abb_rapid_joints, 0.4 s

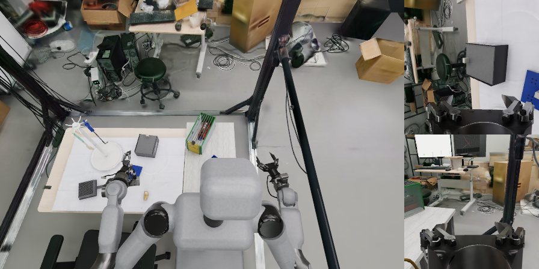R joints -104 64 53 118 30 -8 -21, 412 -324 130, 93 25 -28, 26 -97 -2, 88. L joints 119 -51 -83 -133 33 0 43, 357 460 199, 79 8 -61, -61 5 -79, 88. Camera -105 30 1365, 47 1 -88, 1 -100 -1
T_ROB_R: MoveAbsJ [-103.7,63.9,53.4,118.2,29.6,-8.1,-21.1], vmax, fine, tool0;
T_ROB_R: g_MoveTo 87.8;
T_ROB_L: MoveAbsJ [118.7,-51.0,-82.9,-133.3,32.7,0.0,42.8], vmax, fine, tool0;
T_ROB_L: g_MoveTo 87.8;

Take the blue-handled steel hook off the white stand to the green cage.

T_ROB_L: MoveAbsJ [118.4,-42.2,-88.2,-132.2,55.1,-10.6,47.8], vmax, fine, tool0;
